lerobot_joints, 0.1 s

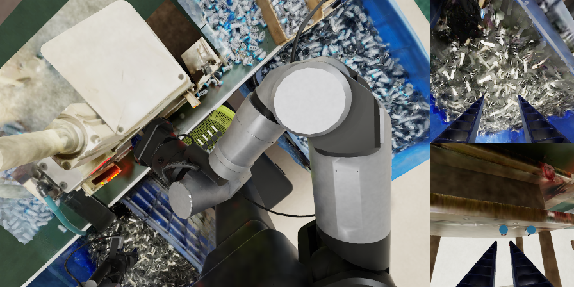R joints -97 -54 101 -134 161 -73 21, 427 -44 166, 70 22 -68, -29 96 0, 21. L joints -21 82 -76 -99 53 35 89, 128 451 -134, -5 5 -100, -71 -71 0, 54. Camera 324 -236 756, -13 12 -99, -68 -73 0
{"right_j1.pos": -96.8, "right_j2.pos": -53.6, "right_j3.pos": 101.4, "right_j4.pos": -134.2, "right_j5.pos": 161.1, "right_j6.pos": -72.6, "right_j7.pos": 20.9, "right_grip.pos": 21, "left_j1.pos": -20.6, "left_j2.pos": 81.5, "left_j3.pos": -76.3, "left_j4.pos": -98.7, "left_j5.pos": 53.1, "left_j6.pos": 35.1, "left_j7.pos": 89.3, "left_grip.pos": 52}

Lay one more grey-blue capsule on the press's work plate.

{"right_j1.pos": -96.7, "right_j2.pos": -53.6, "right_j3.pos": 101.4, "right_j4.pos": -134.2, "right_j5.pos": 161.1, "right_j6.pos": -72.5, "right_j7.pos": 20.9, "right_grip.pos": 26, "left_j1.pos": -20.6, "left_j2.pos": 81.5, "left_j3.pos": -76.3, "left_j4.pos": -98.7, "left_j5.pos": 53.1, "left_j6.pos": 35.1, "left_j7.pos": 89.3, "left_grip.pos": 53}
